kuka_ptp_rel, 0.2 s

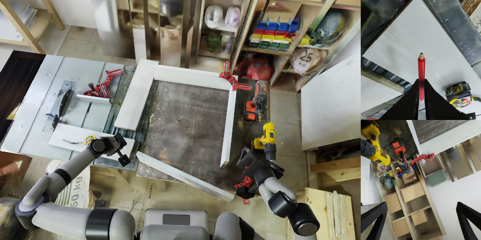R joints 42 70 126 -141 28 -40 -90, 276 -260 422, 79 -2 -61, 31 87 38, 89. L joints -53 75 -68 -111 -44 -13 -56, 413 306 79, 22 17 -96, -61 79 -1, 6. Camera 43 -3 1172, 43 0 -90, 2 -100 2

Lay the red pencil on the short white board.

L: PTP_REL {A1 1.01, A2 -0.73, A3 -0.09, A4 0.70, A5 -0.92, A6 0.56, A7 0.61}
L: GRIP(0.0)
